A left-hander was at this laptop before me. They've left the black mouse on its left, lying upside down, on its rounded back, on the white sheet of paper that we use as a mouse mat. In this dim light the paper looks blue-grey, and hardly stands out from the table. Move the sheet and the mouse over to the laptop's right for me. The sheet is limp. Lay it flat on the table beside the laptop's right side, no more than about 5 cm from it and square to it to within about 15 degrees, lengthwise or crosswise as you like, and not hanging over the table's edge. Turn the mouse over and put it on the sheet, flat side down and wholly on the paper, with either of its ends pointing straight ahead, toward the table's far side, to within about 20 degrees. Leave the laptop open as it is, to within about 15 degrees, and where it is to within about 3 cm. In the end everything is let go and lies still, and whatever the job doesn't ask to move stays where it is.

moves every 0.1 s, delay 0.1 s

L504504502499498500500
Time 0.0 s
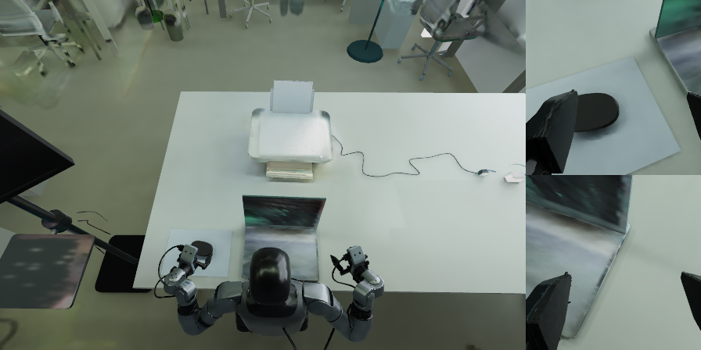C559 R573756319466560573592505539080e575751251 L438757320534557575592496461080e438757255

L508508504497496501500
L511511505496496502500
L507509504496497502500
L506509504497496502489
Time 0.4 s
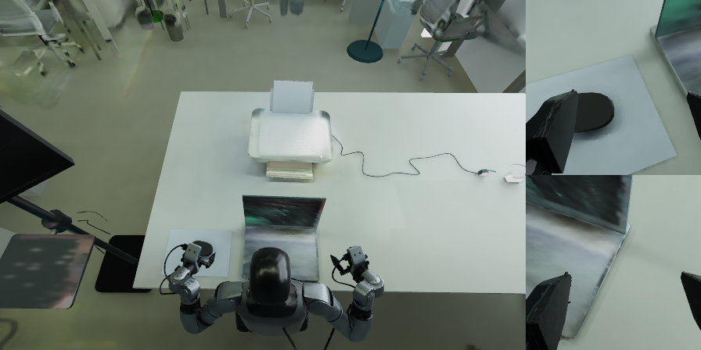C559 R573756319466560573592505539080e575751251 L441760322531560574593495465080e438758256

L507509505496495502489e496497501
L510511505496495502494e494493499
L515512504495497500500
L514512504496496500500
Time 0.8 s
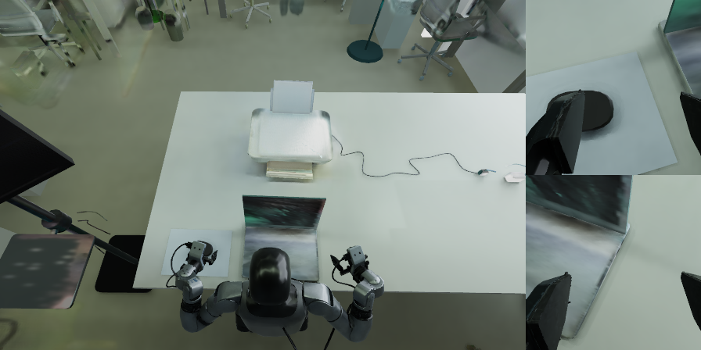C559 R573756319466560573592505539080e575751251 L443763324524563573596496471070e437757257

L510508503496498501500
L510507504496498501492e493491500
L511508504496496500492
L515510504496496499495
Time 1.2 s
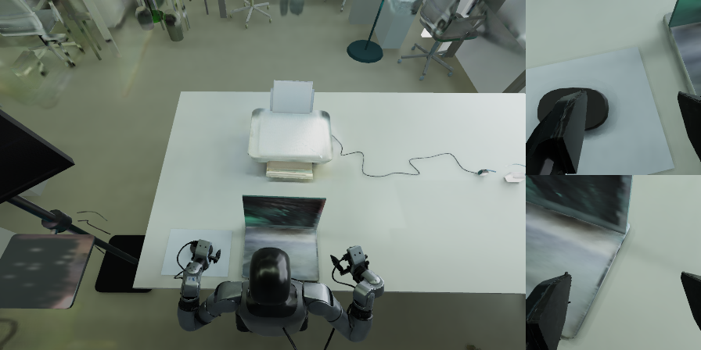C559 R573756319466560573592505539080e575751251 L445767326519567572597498476065e435755258

L516512504496496499500
L515513504495497499500e491484495
L514511505496496499500e489479495
L510506505498497499500
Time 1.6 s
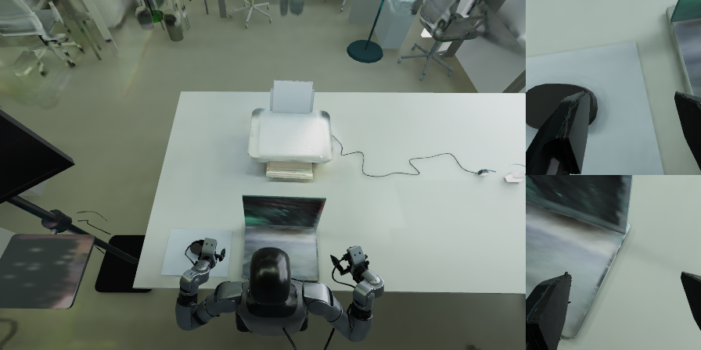C559 R573756319466560573592505539080e575751251 L449771327514572569598499482062e433753259

L510505506499497498493
L509506505498497499493
L510507505497497500500e491487507
L509507504497497500500e491486507
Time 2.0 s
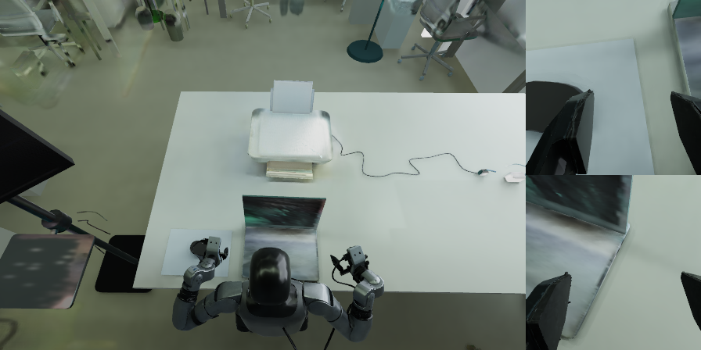C559 R573756319466560573592505539080e575751251 L452774328511573567599499485055e430749259

L508507504498496499500
L508506504498497499500
L508504503498498499500
L507504502498498500500
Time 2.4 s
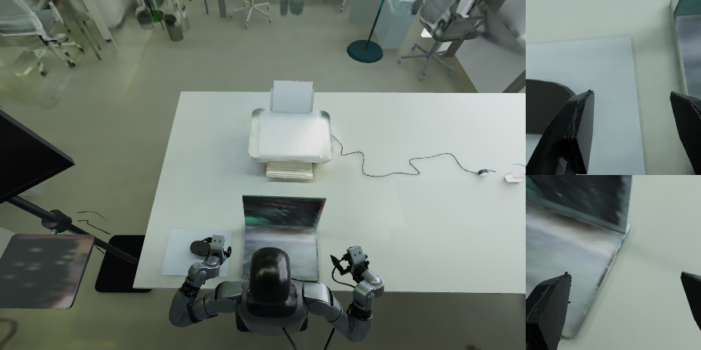C559 R573756319466560573592505539080e575751251 L455777330508576565599499489055e428746262

L506504502e495492506
L504503502499498500500e495490505
L503501503500498500495
L504501503500498500495
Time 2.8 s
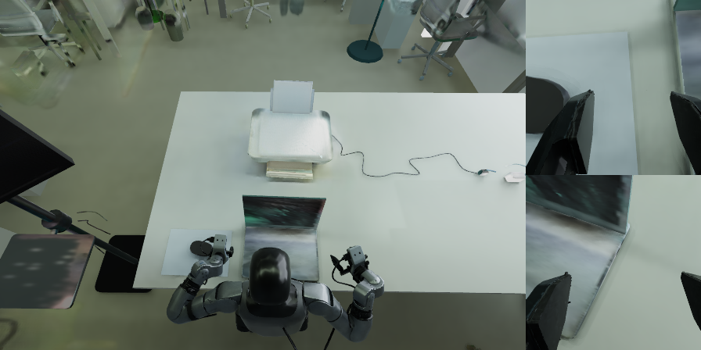C559 R573756319466560573592505539080e575751251 L456779330507577563600498492054e427744265

L504501503
L504501502
L504501502500499500500e497493506
L503501503e496492507
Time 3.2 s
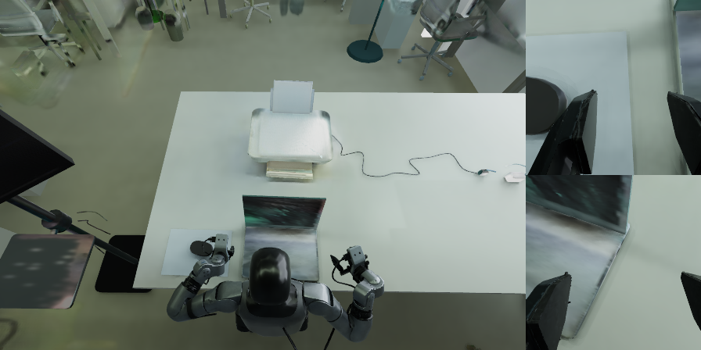C559 R573756319466560573592505539080e575751251 L457780330505578562600499493051e426743266

L503501503500498500500
L504501503
L503500504500499500500
L503501503
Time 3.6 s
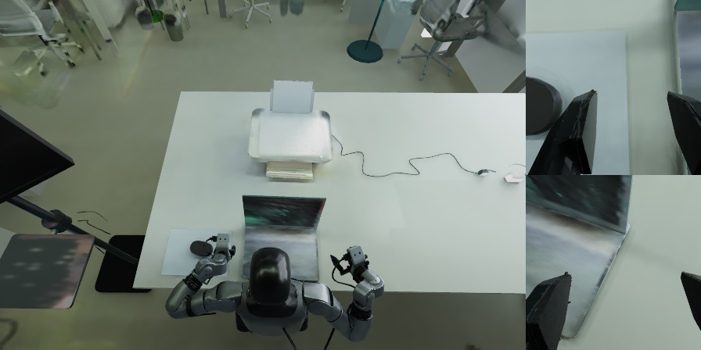C559 R573756319466560573592505539080e575751251 L458780331504578562600499495051e426742269

L503502502499499500500
L503502502499498501500
L503500502
L502500501e498494503
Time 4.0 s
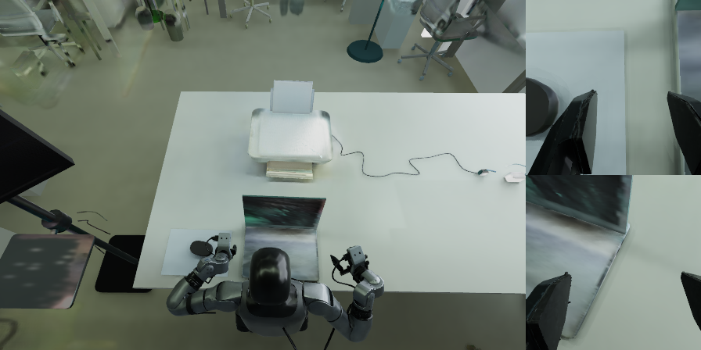C559 R573756319466560573592505539080e575751251 L459781332503579561600499497051e426743271

L500499500e498493501
L500498501
L502497501
L501496503
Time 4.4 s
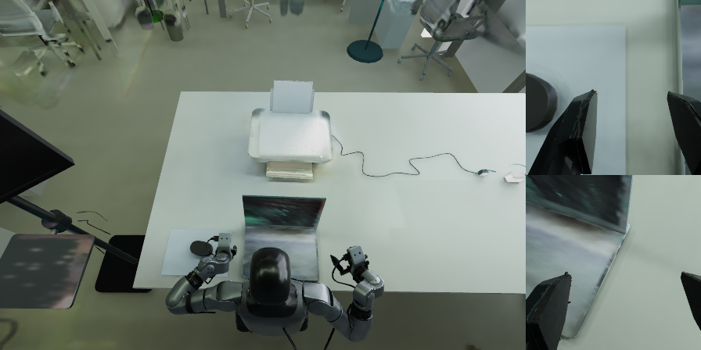C559 R573756319466560573592505539080e575751251 L459782331502580560600500498051e425741271

L501496502
L500497502
L500498501
hold
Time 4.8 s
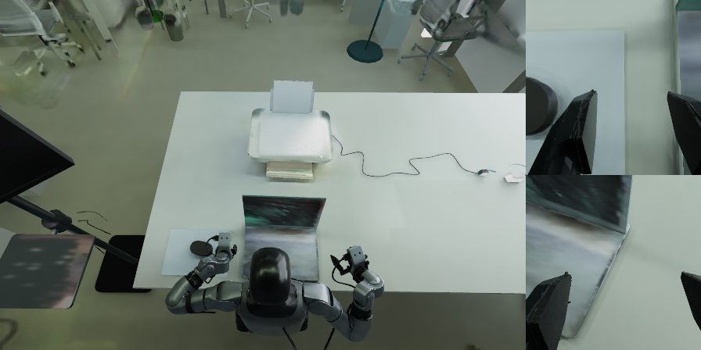C559 R573756319466560573592505539080e575751251 L459781332502579561600500497051e425741272

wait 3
L500506501
L499512502
L499515502
L498516502500500500489
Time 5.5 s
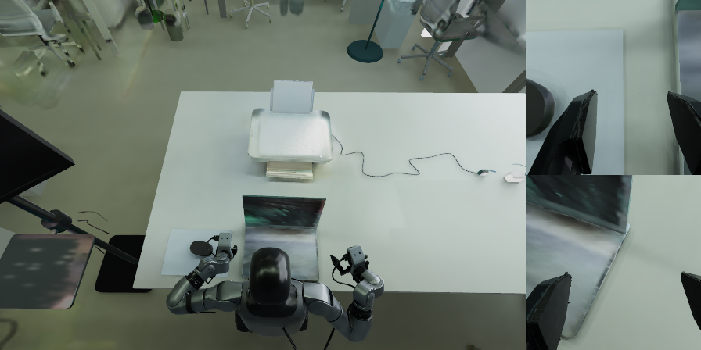C559 R572756319466560573592505539080e575751251 L459783332502579561600499497051e426743271

L499517502500501500489
L498518502500500501494
L499518501
L500513501
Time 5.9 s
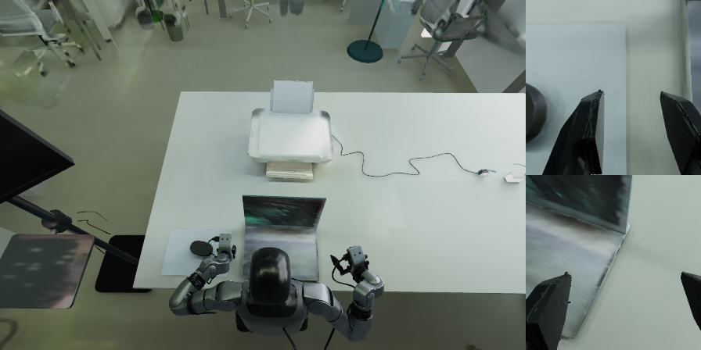C559 R572756319466560573592505539080e575751251 L459788333503579561600499497040e427746271

L500512501499501500495
L500512501499501500495
L500512501
L500512501
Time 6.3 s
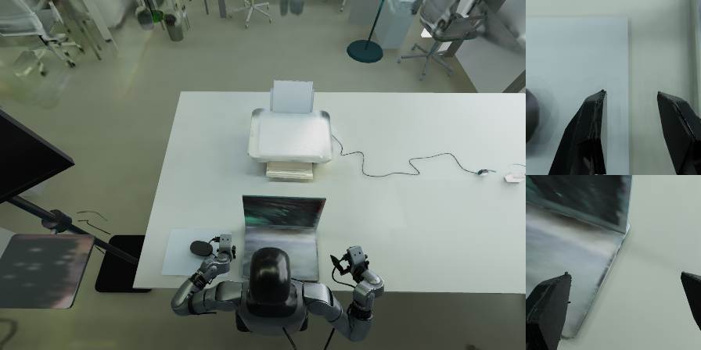C559 R572756319466560573592505539080e575751251 L459792334503579561600499497036e428748271

L500511501
L501509501
L501507501
L501507500
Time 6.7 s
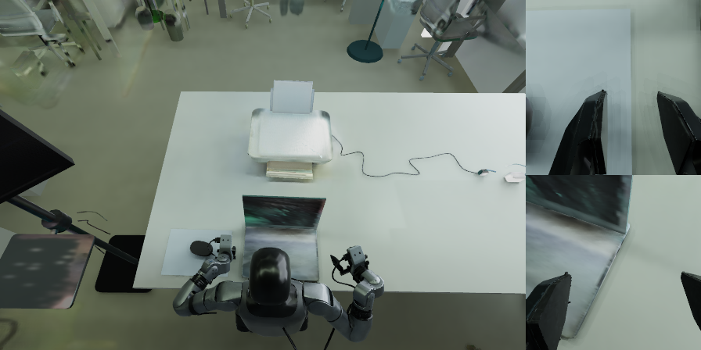C559 R572756319466560573592505539080e575751251 L458796334502579561600499497036e429750270

L501507500
L501507500
L502507500
L502506500
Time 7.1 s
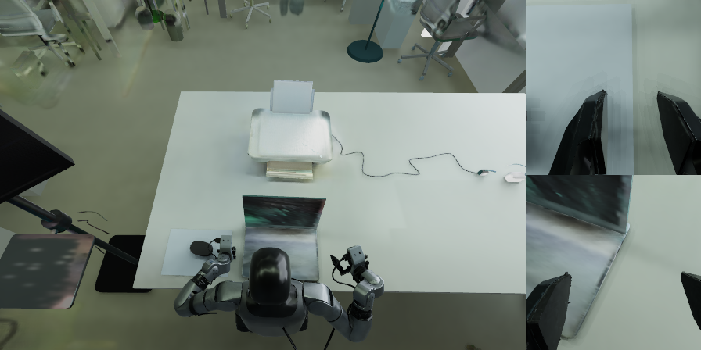C559 R572756319466560573592505539080e575751251 L458798334502579561600499497036e429751270

L502504500
L501504500
L502505500
L502505500
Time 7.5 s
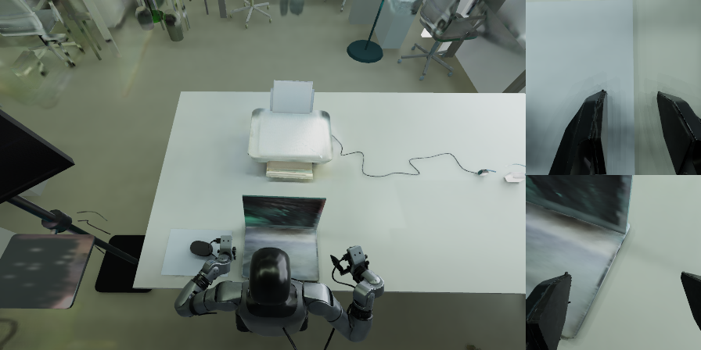C559 R572756319466560573592505539080e575751251 L458799334502579561600499497036e430752270

L502505499
L502505500
L502505500
L502506499
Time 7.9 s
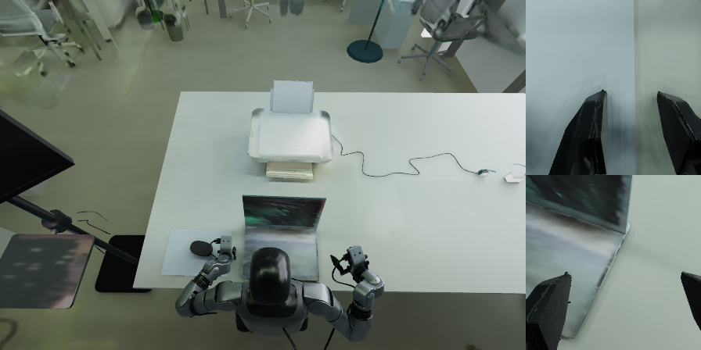C559 R572756319466560573592505539080e575751251 L458800335502579561600499497036e430753270

L502506498
L502508498
L502508497
L502508496
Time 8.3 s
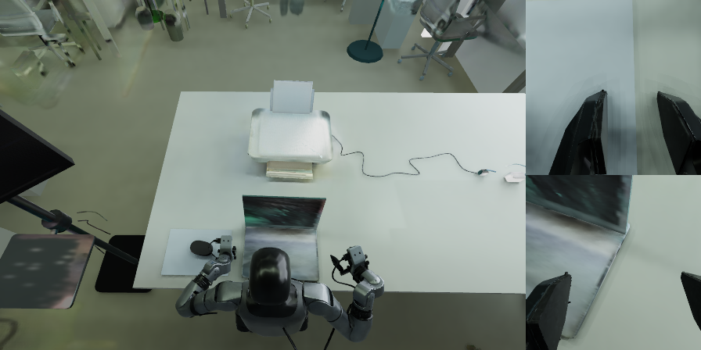C559 R572756319466560573592505539080e575751251 L458800336502578563600499498036e431753270

L503507494
L503507494497501500465
L503507493497501500465
L506508492496502498480
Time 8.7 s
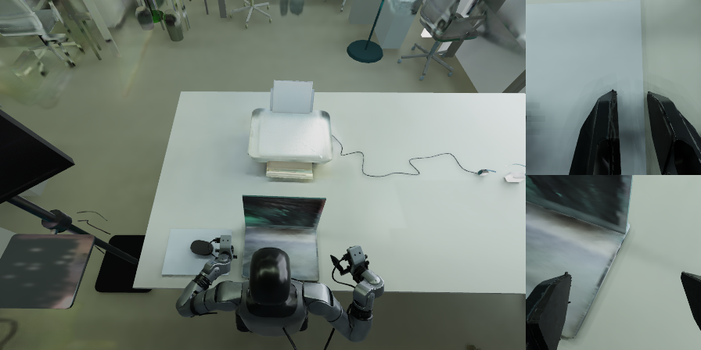C559 R572756319466560573592505539080e575751251 L457800336501577564600500498015e431753270

L503508492496501500492
L502507493497501500492
L502506494497501500492
L502505495
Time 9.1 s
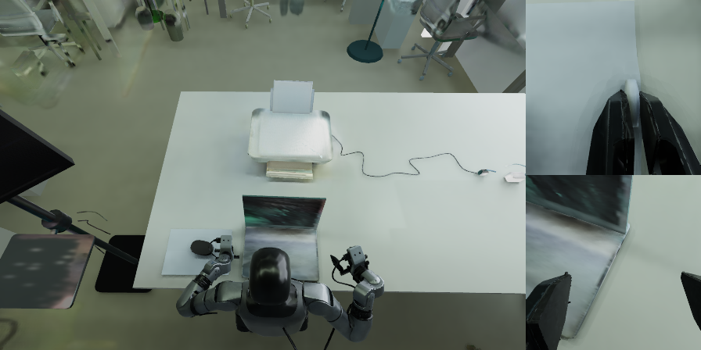C559 R572756319466560573592505539080e575751251 L458800336501577564600499498009e431753270

L502505494
L502505494
L502505494
L502505495
L502505495
L502505495
L502505494
L502505494
L502505494
L502505495
L502505495
L502505494
R498504504 L502503494
R495508508499501499500 L502500494
R494511510 L502497494
R493512510498502498500 L502495494
R496509507 L502495496
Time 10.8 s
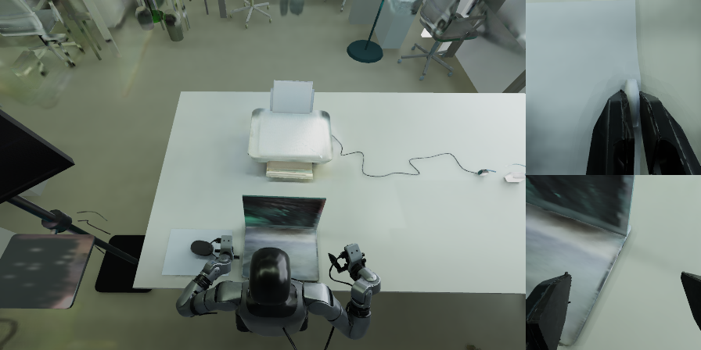C559 R571759321467560573592505538080e575752253 L458800335501578562600500498009e431753270

R495509507498501499490e502499501 L502493499500499498492
R495511508498501499490e502498501 L502492501
R491512509498500500495 L502490503501498497492
R492511511 L501489505502498497492
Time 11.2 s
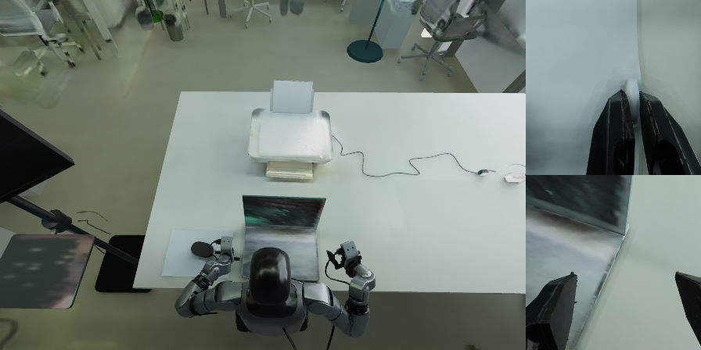C559 R569763325470562572593504536071e575753255 L459800333503580559600498498009e430752270

R492511511498501499500 L501488507503498497492
R492512510 L501487507503498498492
R492513509498501498500e501501505 L501486507503498498492
R495509506e502498501 L501488507503498498492
